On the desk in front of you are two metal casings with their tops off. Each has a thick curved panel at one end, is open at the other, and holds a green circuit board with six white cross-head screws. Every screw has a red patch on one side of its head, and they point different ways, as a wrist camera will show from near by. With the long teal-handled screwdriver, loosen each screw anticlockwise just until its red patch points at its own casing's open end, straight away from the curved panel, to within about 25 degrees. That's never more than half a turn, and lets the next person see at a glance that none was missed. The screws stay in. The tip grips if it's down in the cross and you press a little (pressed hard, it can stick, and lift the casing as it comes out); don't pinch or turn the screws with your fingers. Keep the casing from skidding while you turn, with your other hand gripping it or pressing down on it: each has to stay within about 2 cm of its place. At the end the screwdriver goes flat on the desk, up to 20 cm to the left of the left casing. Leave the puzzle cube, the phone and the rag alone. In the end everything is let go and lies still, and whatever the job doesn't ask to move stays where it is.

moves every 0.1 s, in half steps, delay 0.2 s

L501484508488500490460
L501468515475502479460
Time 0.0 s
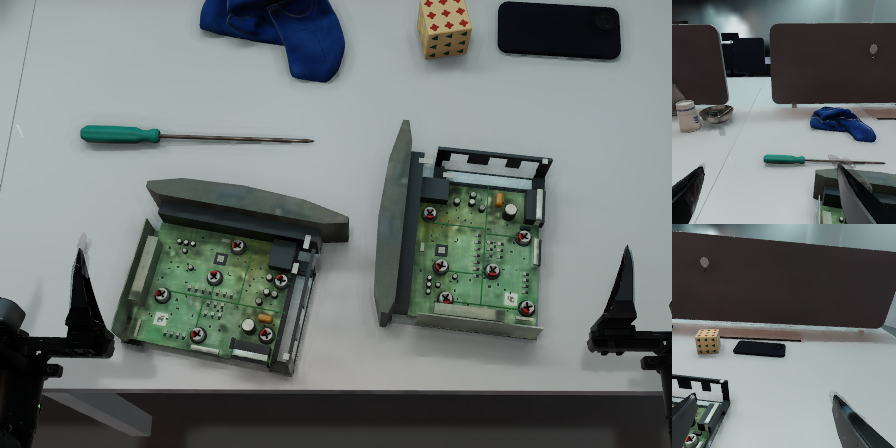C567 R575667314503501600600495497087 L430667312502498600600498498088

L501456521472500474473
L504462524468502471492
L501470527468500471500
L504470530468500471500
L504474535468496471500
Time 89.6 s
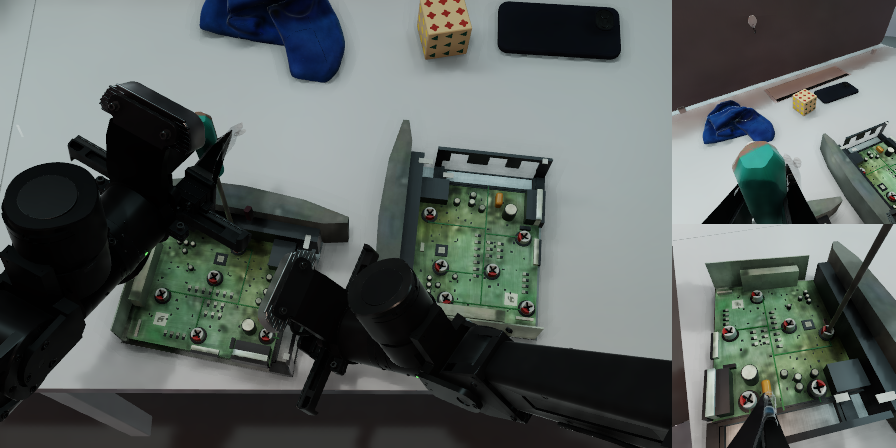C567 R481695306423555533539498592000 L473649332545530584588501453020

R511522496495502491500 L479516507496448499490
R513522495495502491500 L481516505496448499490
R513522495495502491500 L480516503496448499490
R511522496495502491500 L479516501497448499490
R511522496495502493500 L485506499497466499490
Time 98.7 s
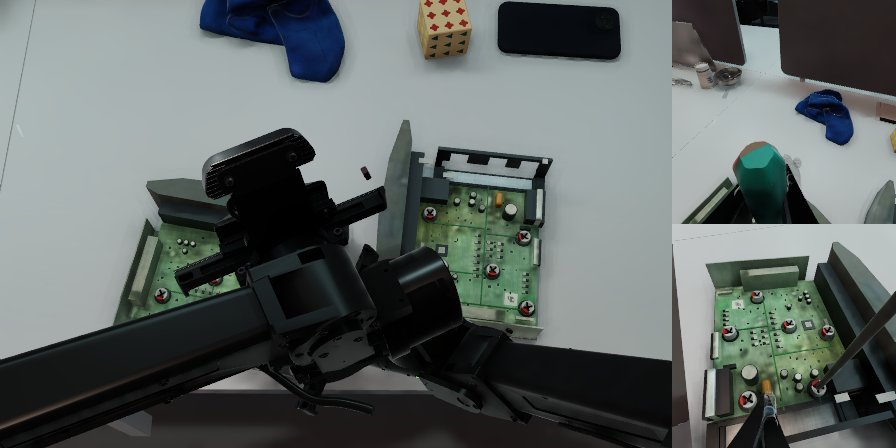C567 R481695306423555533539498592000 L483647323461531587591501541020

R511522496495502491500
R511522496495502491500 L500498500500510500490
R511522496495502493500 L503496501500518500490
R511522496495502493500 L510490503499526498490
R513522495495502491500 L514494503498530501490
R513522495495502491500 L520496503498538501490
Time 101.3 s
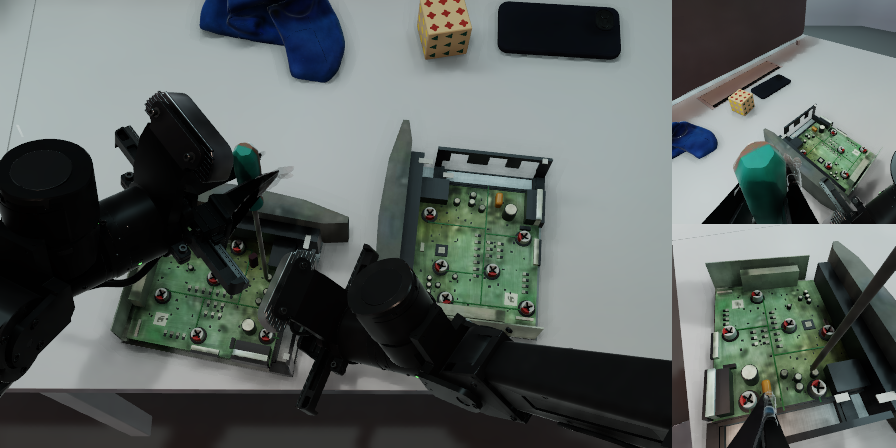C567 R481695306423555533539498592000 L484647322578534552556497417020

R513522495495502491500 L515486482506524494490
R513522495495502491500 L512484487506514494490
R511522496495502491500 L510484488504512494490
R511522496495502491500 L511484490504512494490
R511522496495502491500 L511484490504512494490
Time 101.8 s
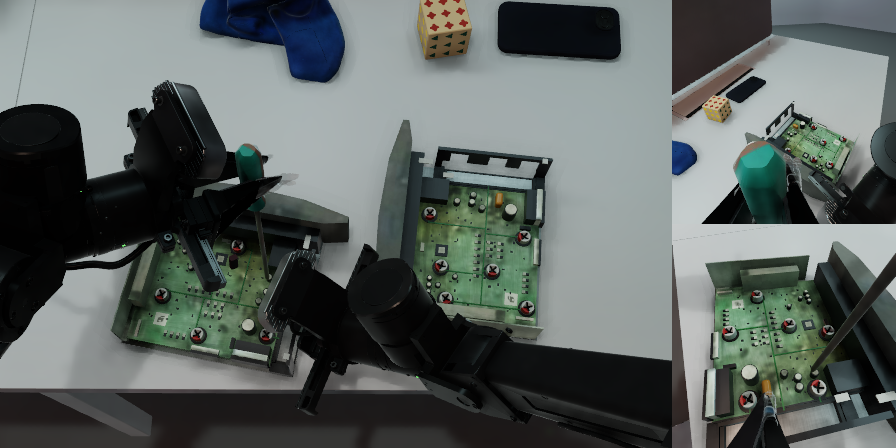C567 R481695306423555533539498592000 L484647321584534542546497411020

R513522495495502491500 L508488493504508494490
R513522495495502491500 L505492496503504497490
R511522496495502491500 L502494499
R511522496495502491500 L501498497
R513522495495502491500
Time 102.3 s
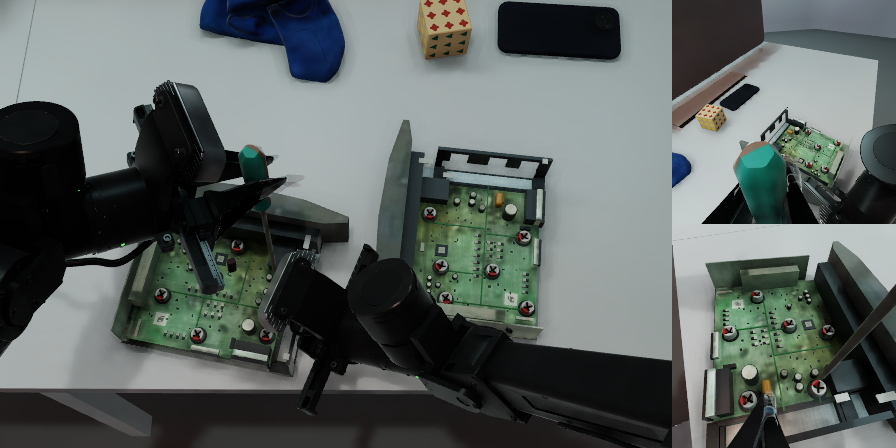C567 R481695306423555533539498592000 L485645320587531539542498409020

R511522496495502491500 L502502499
R511522496495502491500 L502506499
R513522495495502491500 L502510499
R513522495495502491500 L502512499
R511522496495502491500 L500514500
R511522496495502491500 L500518500
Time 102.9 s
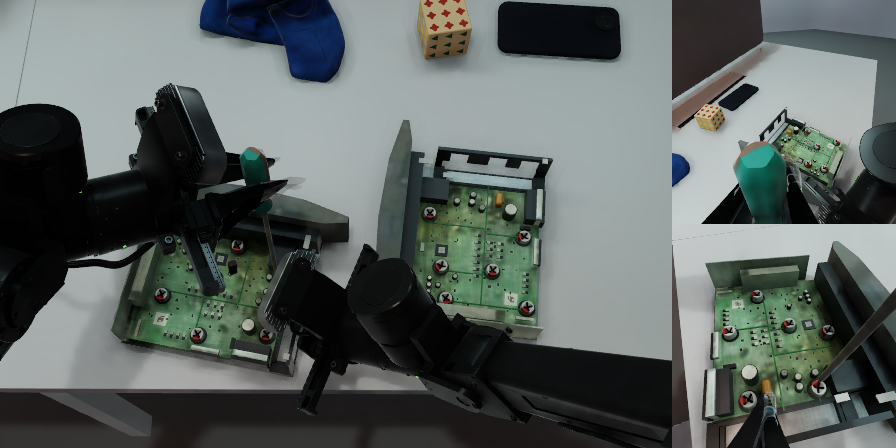C567 R481695306423555533539498592000 L485646320587530539541498409020

R513522495495502491500 L500522500
R513522495495502493500 L500526500
R511522496495502491500 L497520503500484500490
R511520496495502491500 L496514506498468501490
R513522495495502491500 L493514511497456503490
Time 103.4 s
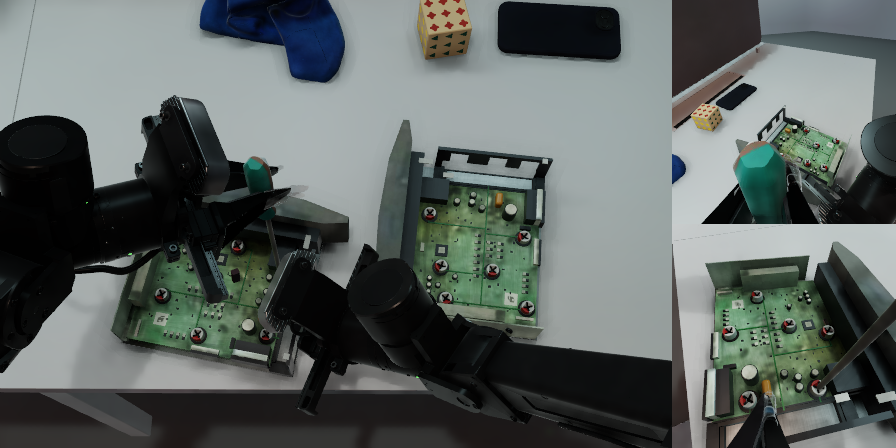C567 R481695306423555533539498592000 L486649320587529539541499409020

R513522495495502491500 L492516513495454504490
R511522496495502491500 L490516512494452502490
R511522496495502491500 L488516513494452502490
R513522495495502493500 L487516511494454502490
R511520496495502493500 L486516509492454503490
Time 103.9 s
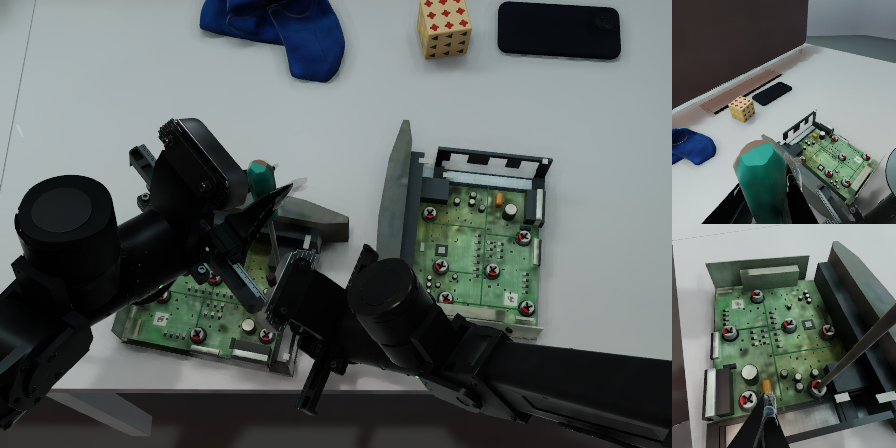C567 R481695306423555533539498592000 L486649320570528566569501427020

R511522496495502491500 L486516509494454502490
R511522496495502491500 L486516507494454500490
R511522496495502491500 L485516505494454500490
R511522496495502491500 L485516505494454500490
R511522496495502491500 L485516505494454502490
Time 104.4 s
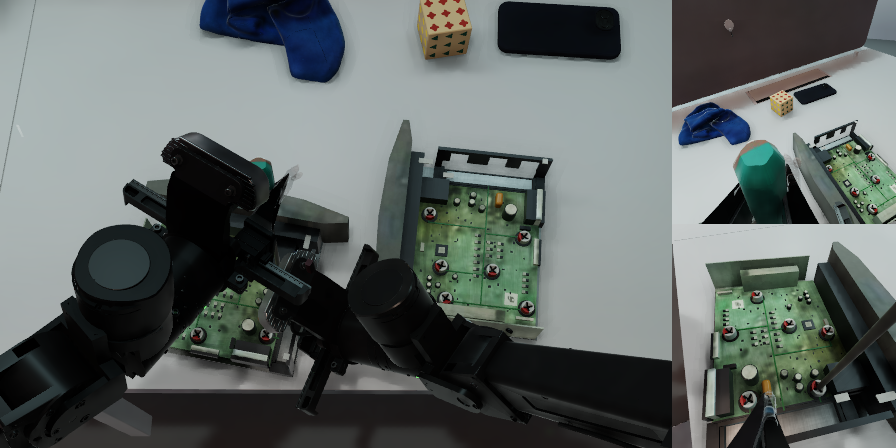C567 R481695306423555533539498592000 L486649322547528584587501451020

R511522496495502491500 L486516503494454502490
R511522496495502491500 L485516501494454500490
R513522495495502491500 L485516499494456500490
R511522496495502491500 L486516497494458500490
R511522496495502491500 L488514496496458501490
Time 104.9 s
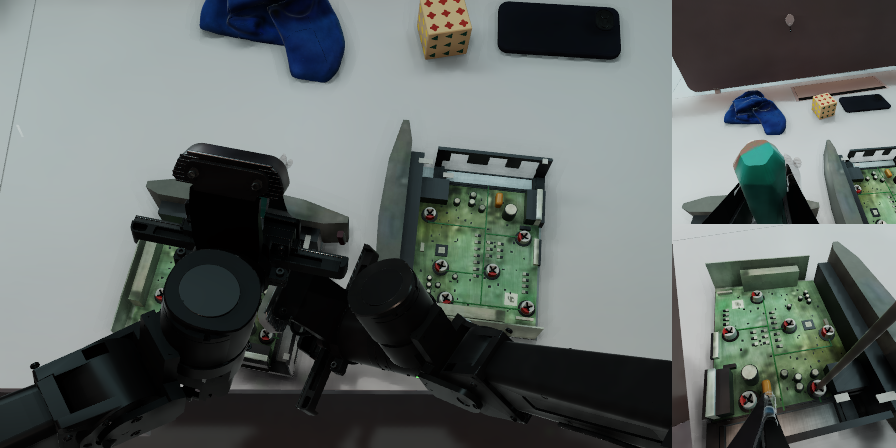C567 R481695306423555533539498592000 L485649323515529594599501484020

R511522496495502491500 L492504494496474501490
R513522495495502491500 L494494494496488501490
R511522496495502491500 L496486495
R511522496495502491500 L497482497
R511520496495502491500 L495490498
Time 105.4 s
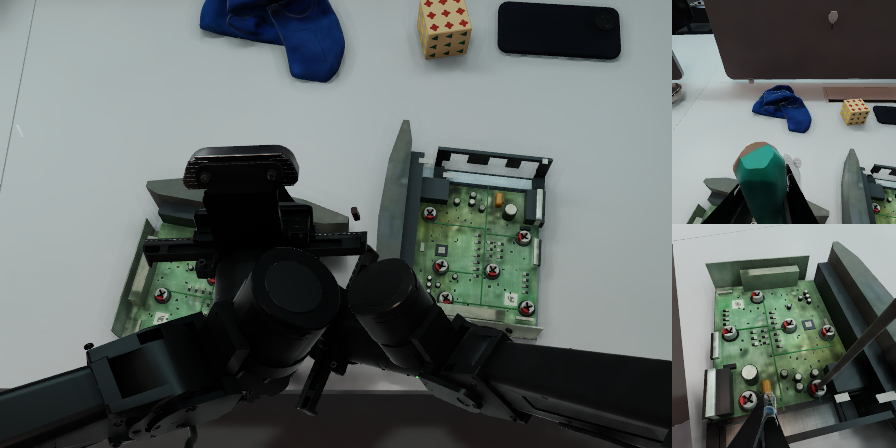C567 R481695306423555533539498592000 L484648323496531595600500504020

R511522496495502491500 L493498498
R511522496495502491500 L493500498
R511522496495502493500 L493500498
R511522496495502493500 L495500498
R513522495495502491500 L494498500
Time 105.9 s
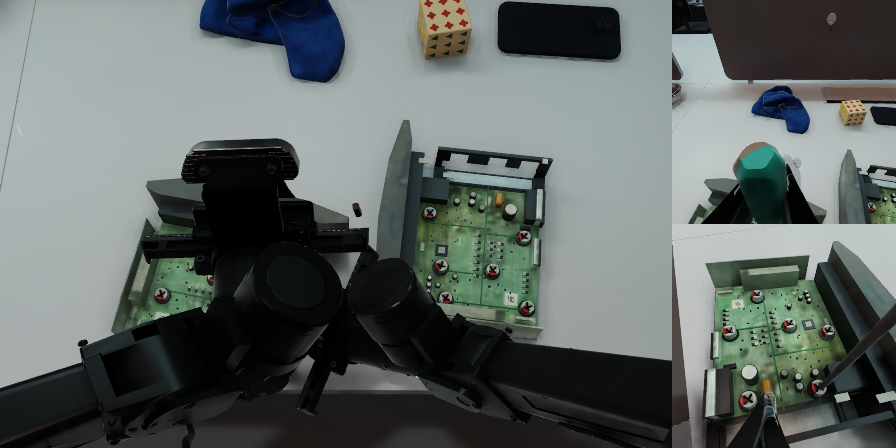C567 R481695306423555533539498592000 L485646323496532595600500504020

R513522495495502491500 L494498500
R513522495495502491500 L496498499
R511522496495502491500
R511522496495502491500
R513522495495502491500
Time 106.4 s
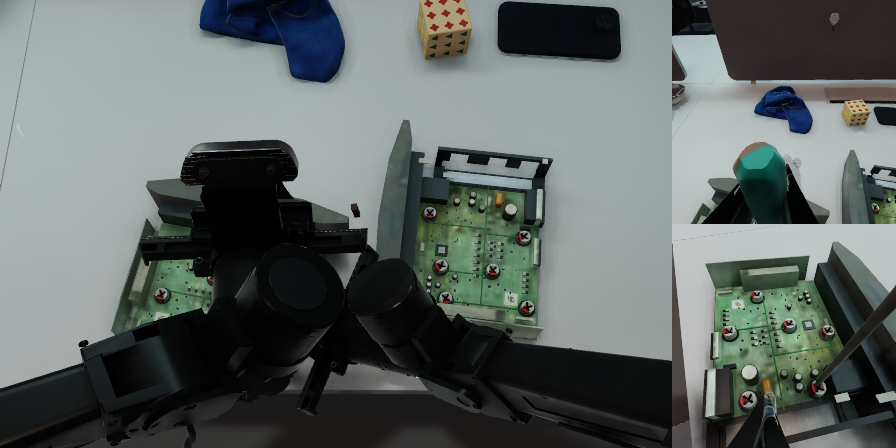C567 R481695306423555533539498592000 L484646323495531595600501505020

R511522496495502491500
R519496495495518493500 L504468501500518500490
R528470494496534495500 L508434499500534500490
R544458497499546498500 L526420497501544497490
R548446504504548505500 L540432494501546502490
R555442506508548510500 L561470491499548504490
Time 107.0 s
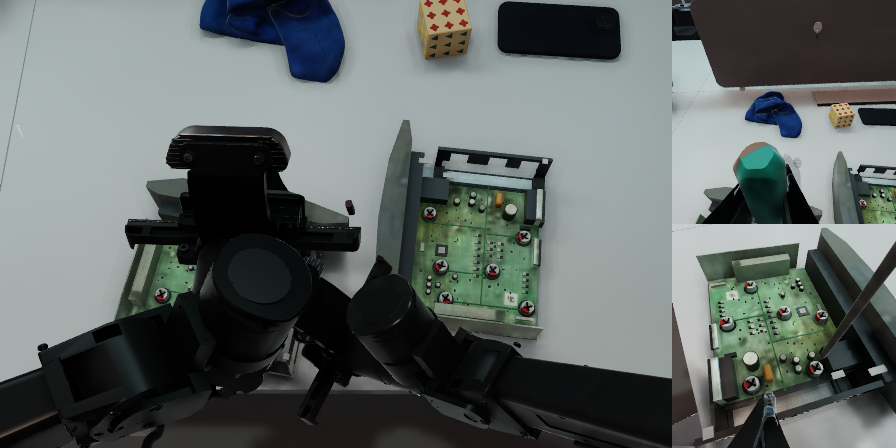C567 R485694304431560540549498587000 L484638323506531595600499494020

R559442504511548513500 L571490490499550504490
R537458508508532512500 L550498493500534500490
R539464507507532513500 L557496492501532497490
R552464503507536514500 L571494491501536497490
R543464506509530514500 L561494491501530497490
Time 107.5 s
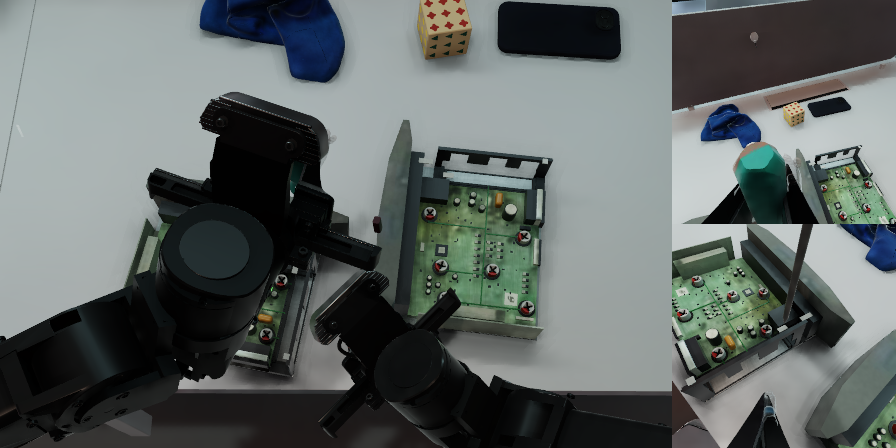C567 R499688303448559561573494568000 L495633321534532588593501464020

R543470506509532514500 L564492488503532497490
R551472501509536514500 L574488488503536497490
R544472505508532512500 L568490488502532495490
R545476507509534514500 L567490486502534495490
R550480503509538514500 L576488486502540495490
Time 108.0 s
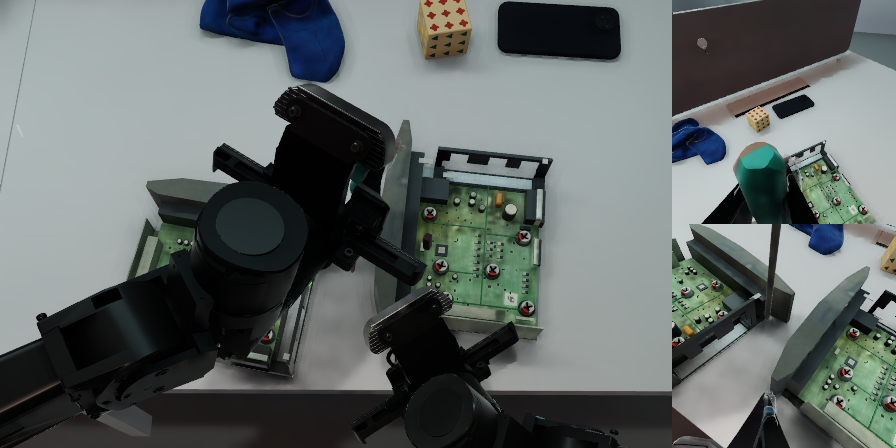C567 R512686301462555574587493549000 L508634319552533578583501444020

R538480505508532512500 L561488487502534495490
R534482507509534514500 L558490485502534495490
R534484507510540516500 L561486487502538495490
R526484508507532514500 L548488487502532495490
R507480508507518513500 L538502486502530495490
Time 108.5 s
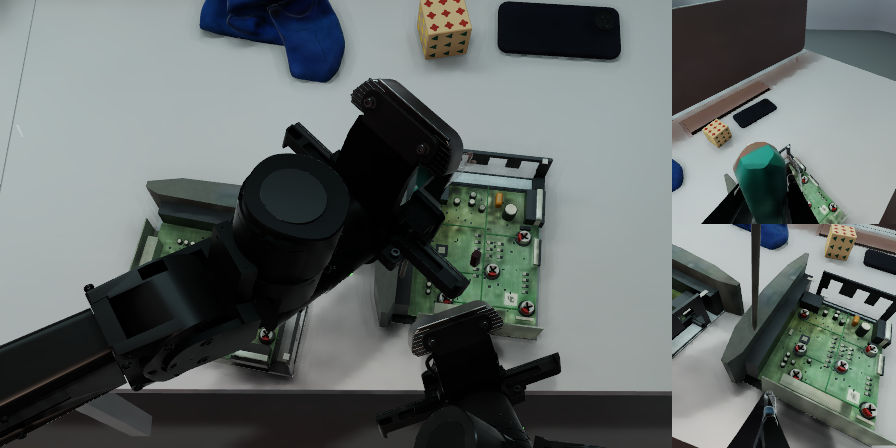C567 R523687300480552583596492527000 L521634318570534564568500426020

R493476509507508513500 L534508488504532494490
R490474508507506513500 L536512487504532494490
R490474508507504513500 L524506489503522497490
R491476510507504513500 L515504488503520497490
R492482507505504509500 L509506490502520495490
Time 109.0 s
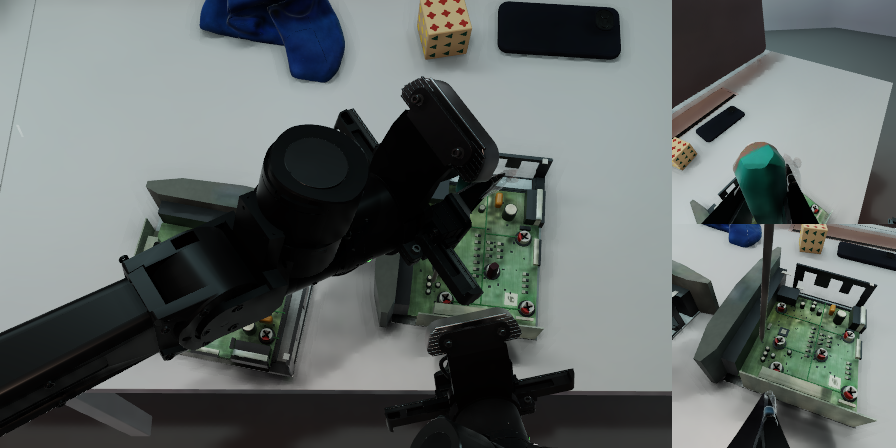C567 R526687300488551585598493518000 L529637316581533548551499414020

R495488504502502506500 L509508490502520495490
R497494503 L509508490502520495490
L509506490502518495490
L509506490502518495490
L507506491503518497490
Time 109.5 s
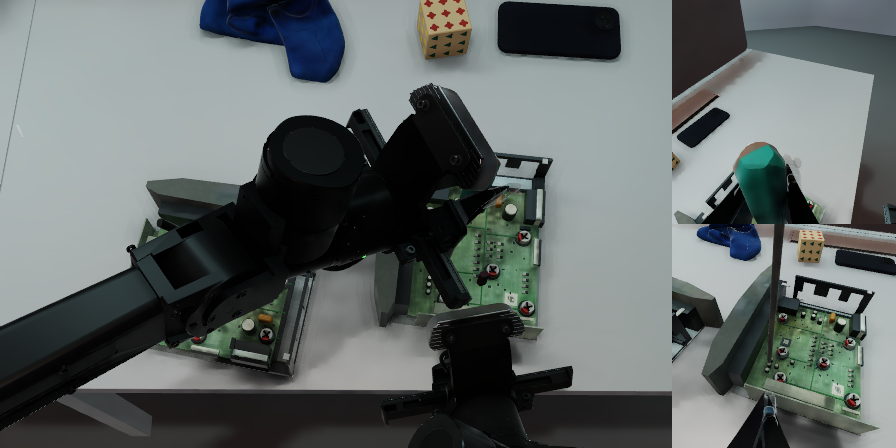C567 R525684301487548587599497516000 L529641316586533539542498409020

L506500492503514497490
L506494492502510495490
L506492492502506495490
L504492492502506495490
L504494492502506495490
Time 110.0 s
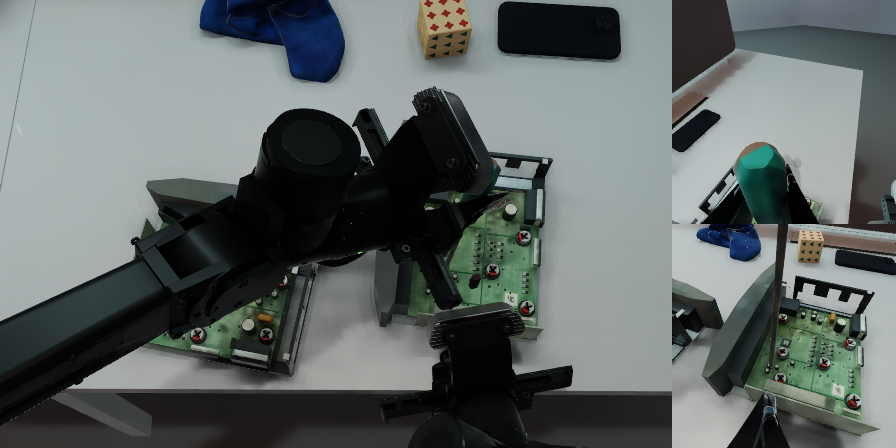C567 R525684302487548587599497516000 L530643316588533534537498407020

L504492492502506495490
L502492495
L501494497
L499496498
hold
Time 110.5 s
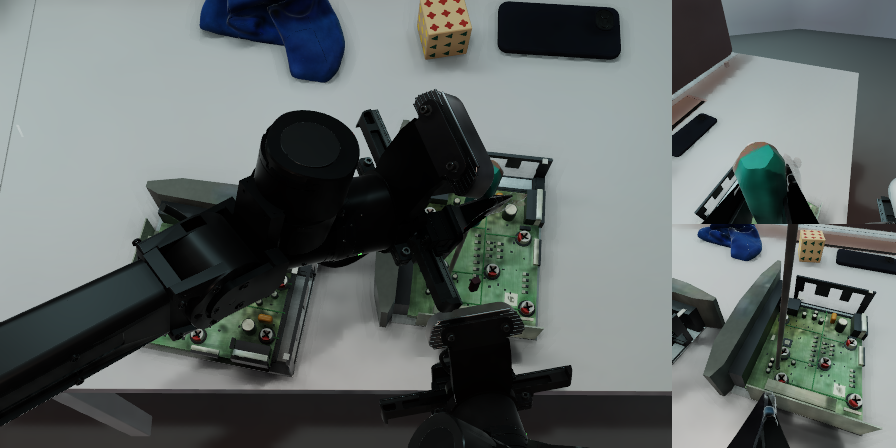C567 R525684302487548587599498517000 L530642315589531532535498406020

hold
hold
hold
hold
hold
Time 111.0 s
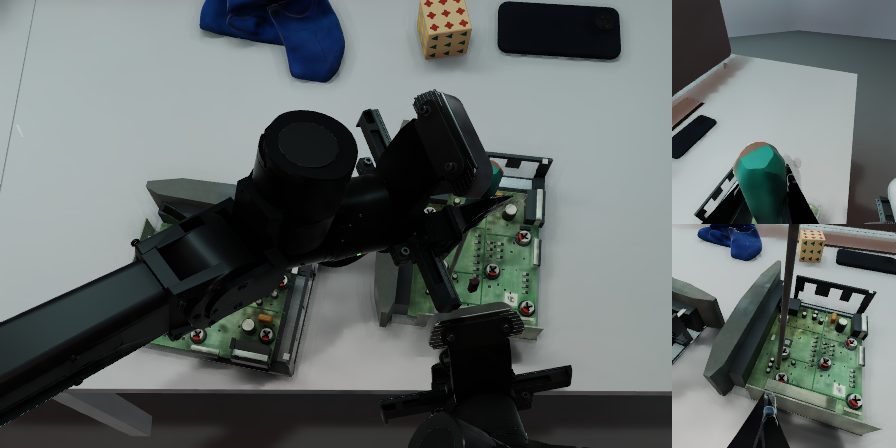C567 R525684302487548587599498517000 L530642315590531532534498406020

R524510515
R547520530
R549534531
R534536524
R521528516
R512526510
R506528506
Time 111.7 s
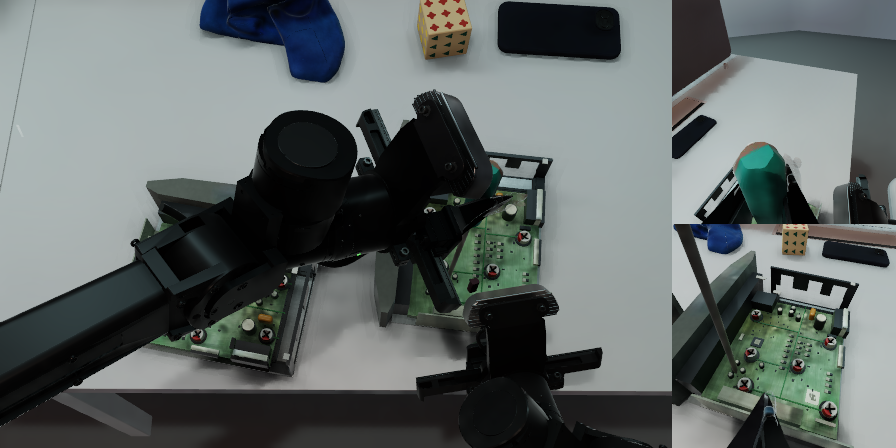C567 R535690307488549587599498515000 L530642315590531532534498406020

R503528503
R500522500
R500518500
R502518499
R502518499
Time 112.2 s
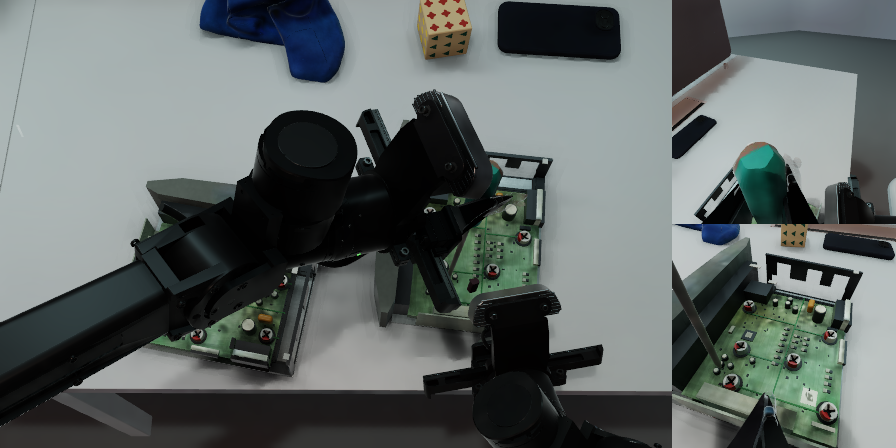C567 R536695309487548586599498516000 L530642315590531532534498406020

R501520497
R502526495
R504524492496498495500
R505524490494498494500
R506524487493496492500
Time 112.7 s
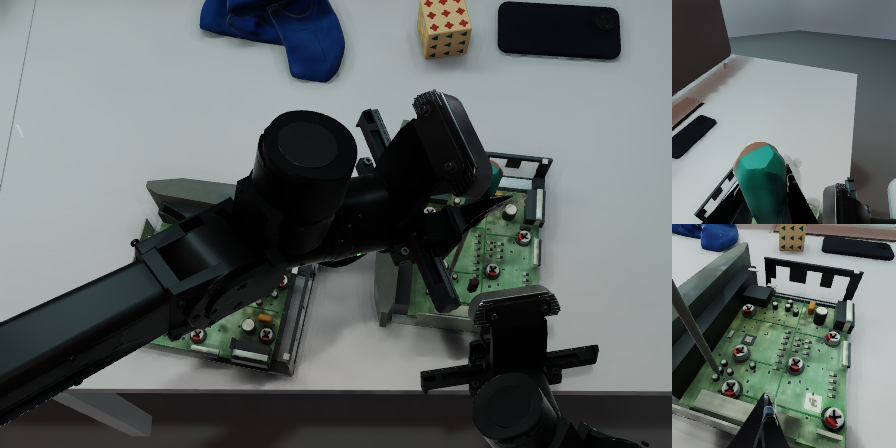C567 R535696310487545588599501514000 L530642315590531532534498406020

R506524487493496492500
R506524487493496492500
R506524487493496492500
R505524490491496493500
R505524490491496493500
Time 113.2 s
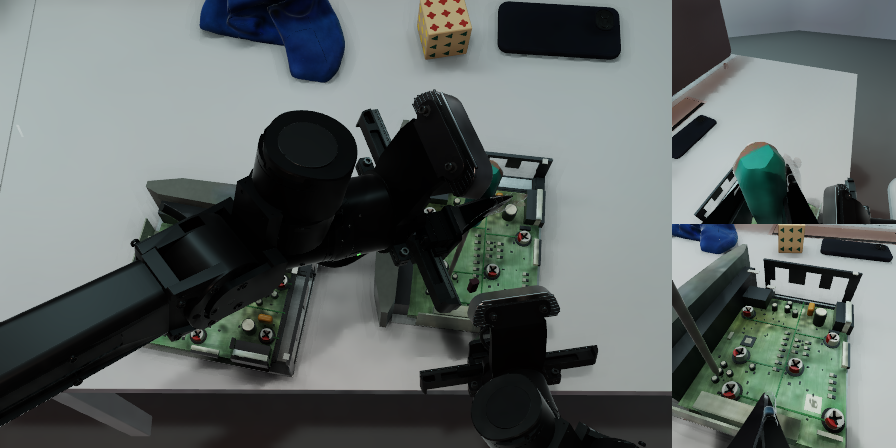C567 R535696310487544589599500514000 L530642315590531532534498406020

R507524489493496492500
R507524489493496492500 L504506499
R507524489491496493500 L506510498
R506524487491496493500 L508512497
R506524487493496492500 L506516500
R507524489493496492500 L505520502
R507524489491496493500 L503520503
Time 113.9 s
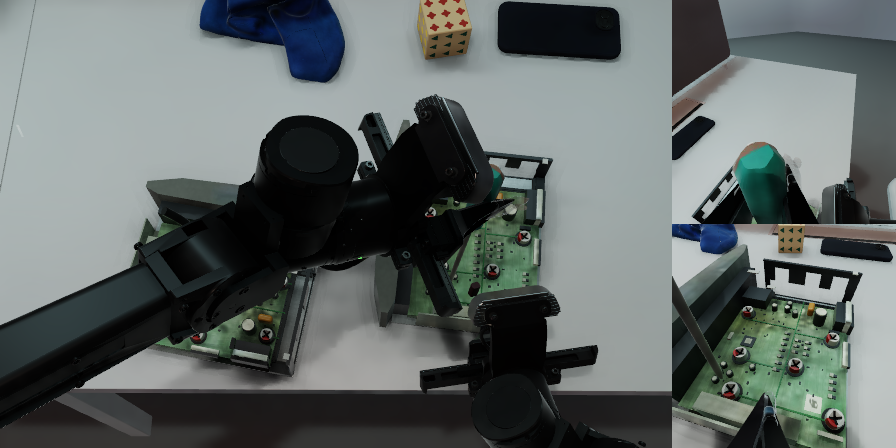C567 R535696310487544589599501514000 L531643314590530532534499406020

R507524489491496493500 L503514501
R507524489491496493500 L503508501
R507524489493496492500 L503506503
R506524487493496492500 L503506503
R507524489493496492500 L503506501
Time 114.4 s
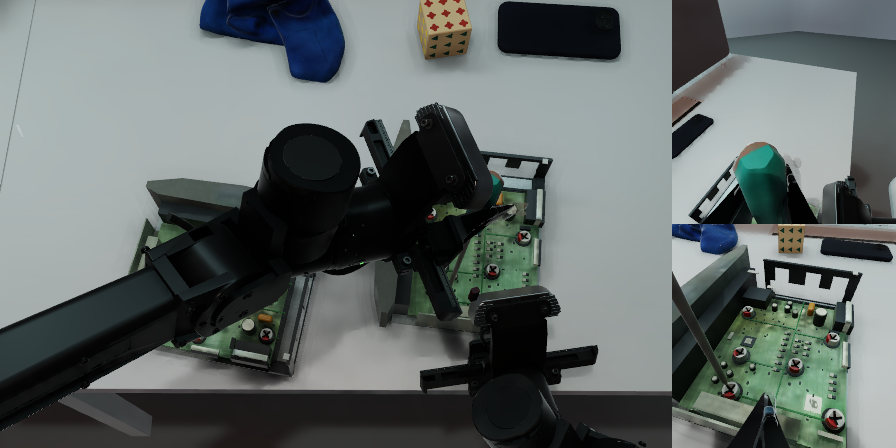C567 R535696310487544589599501514000 L531645314590530532534499406020

R507524489491496493500 L501504502
R504524488491496493500 L501504502
R506524487490496491500 L501504502
R507524489492496490500
R507524489493496492500
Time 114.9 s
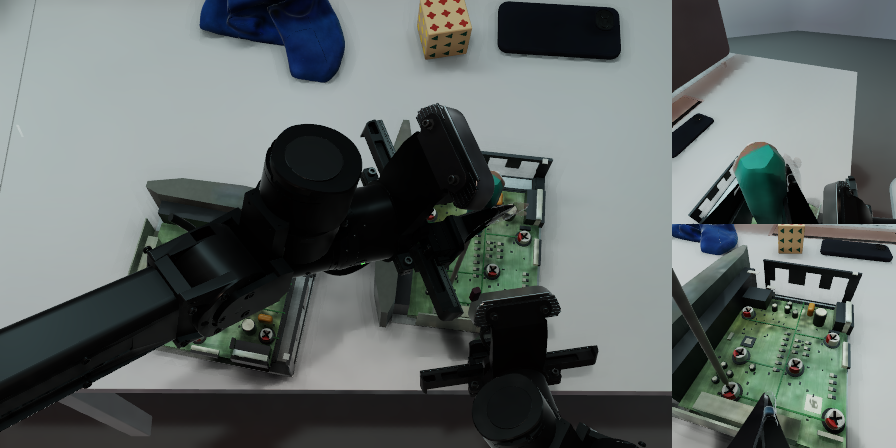C567 R535696310487544589599501514000 L531646314590531532534499406020

R505524490493496492500
R506524487491496493500
R506524487491496493500
R506524487491496493500
R507524489491496493500
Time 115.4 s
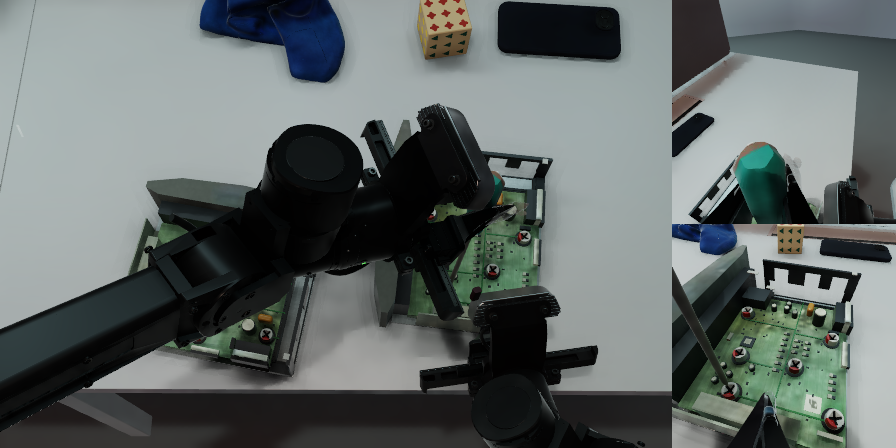C567 R535696310487544589599501514000 L531646315590531532534499406020

R507524489491496493500
R505524490493496492500 L500504500
R507524489493496492500 L500508500
R504524488491496493500 L500514500
R506524487491496493500 L500516500
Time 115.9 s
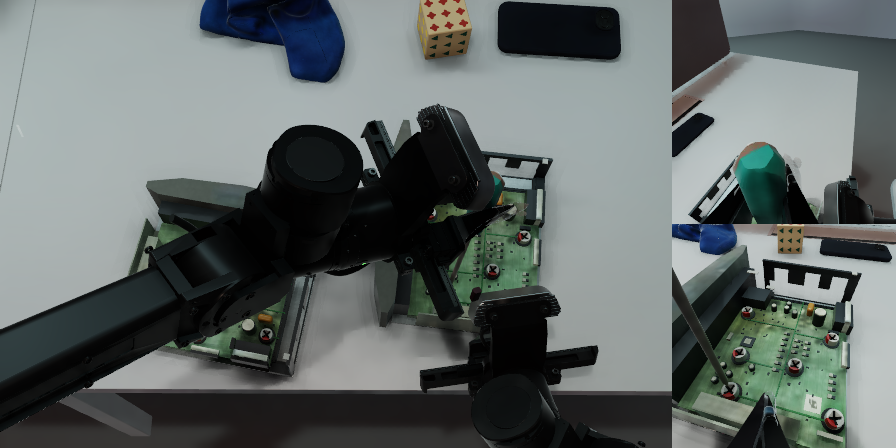C567 R535696310487544589599501514000 L531646314590531532534499406020

R506524487491496493500 L500512500
R506524487491496493500 L500514500
R506524487493496492500 L500516500
R504524488493494492500 L500518500
R505522490493494492500 L498518501
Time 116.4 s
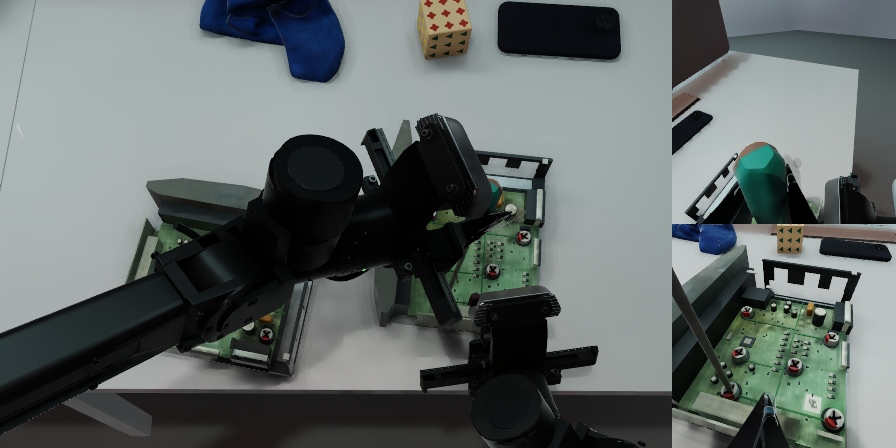C567 R536696310488544589599501513000 L531649314590530532534499406020

R505522490491494493500 L498516501
R504524488491496493500 L498518501
R504524488493496492500 L498518501498500505490
R505522490493496492500 L498518501
R505522490491496493500 L498518501498500505490
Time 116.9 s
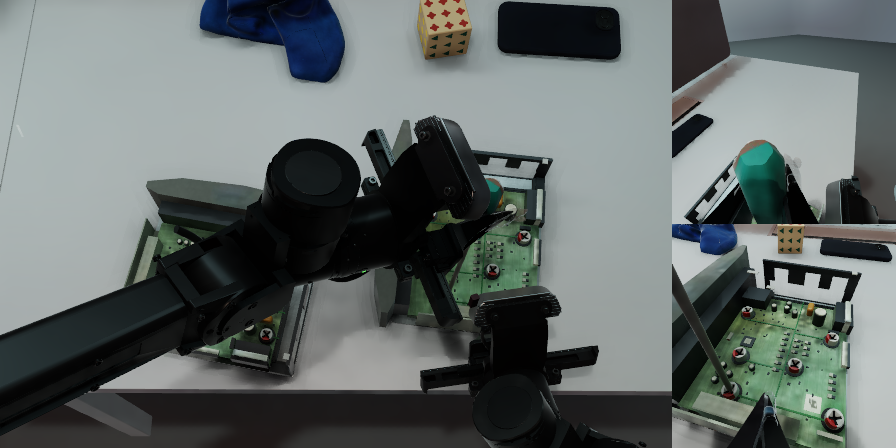C567 R536696310487544589599501514000 L532649314590528532534499406020

R504524488491494493500 L498516501
R504524488491496493500 L497516499498500505490
R505522490491496493500 L497516499
R505522490491496493500 L497516499
R504522488491494493500 L497514499
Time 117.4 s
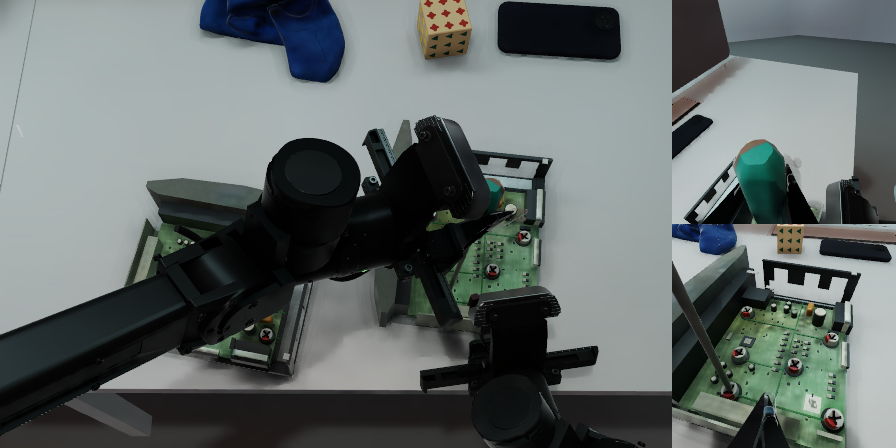C567 R536696310488544589599501514000 L532649314591528532534499406020

R505522490493496492500 L497514499
R505522490493496492500 L497514499
R505522490494496494500 L497514499
R505522490492496494500 L497514499
R505522490491496493500 L497514499
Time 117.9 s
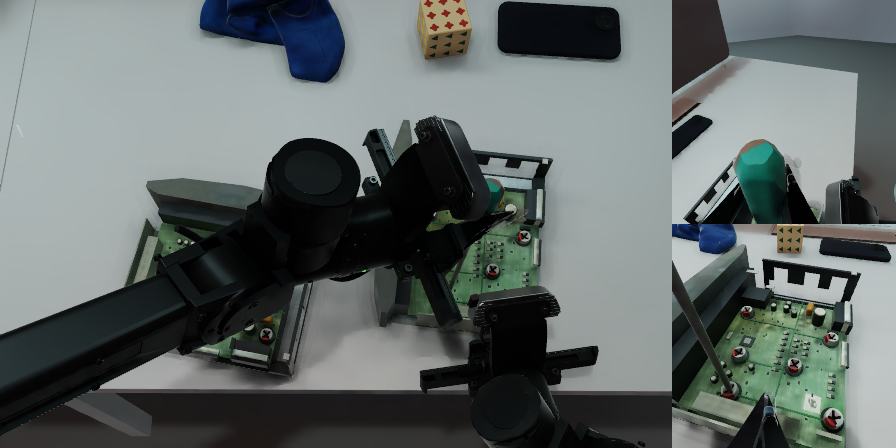C567 R536696310488544589599500514000 L532649314591528532533499406020

R505524490491496493500 L497512499498484505490
R505524490493496492500 L498510501496468506490
R505522490494496494500 L494510506495456504490
R504522488494494494500 L492510507495454504490
R504522488491494493500 L489510506494454502490
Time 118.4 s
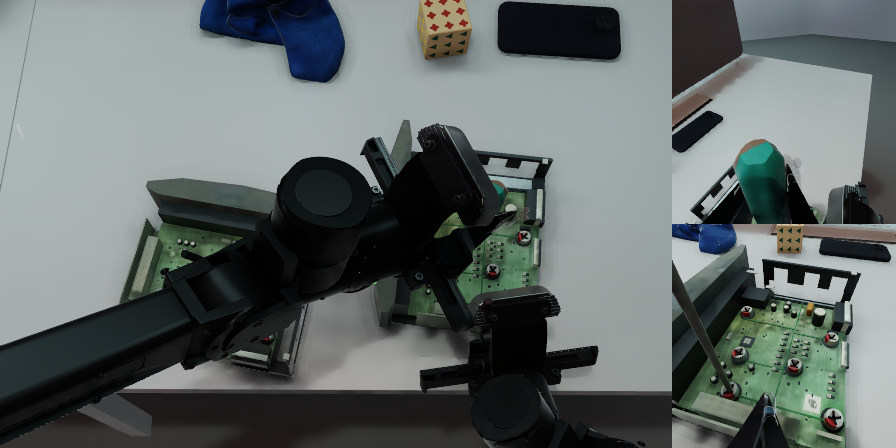C567 R536696310488544589599501513000 L532649314584528545547501412020

R504522488491494493500 L489510506494454502490
R505524490491496493500 L489510504494454502490
R505524490493496492500 L489512504494456502490
R505522490493496492500 L490512501494456502490
R505522490493496492500 L490510501494456502490
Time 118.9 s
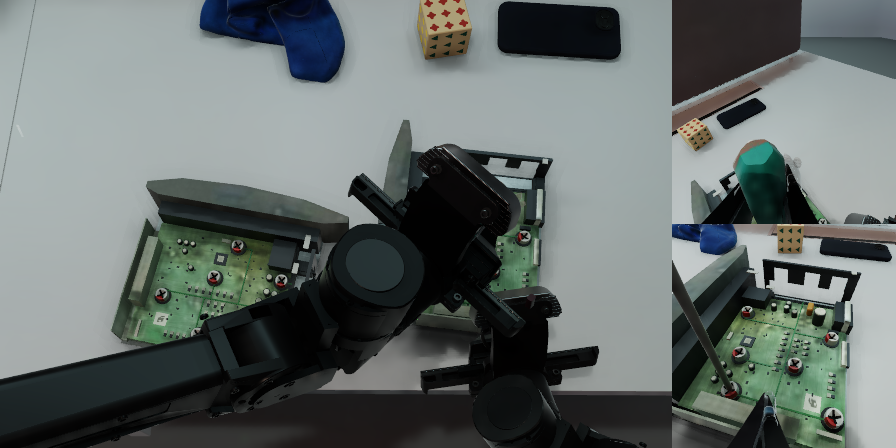C567 R536696310487544589599501514000 L532649316565529570573501432020

R504522488491494493500 L489512500494458502490
R505522490491494493500 L489512500494458502490
R505524490491496493500 L490512497496458501490
R505524490493496492500 L490512495496458501490
R505522490493496492500 L490510495496460499490
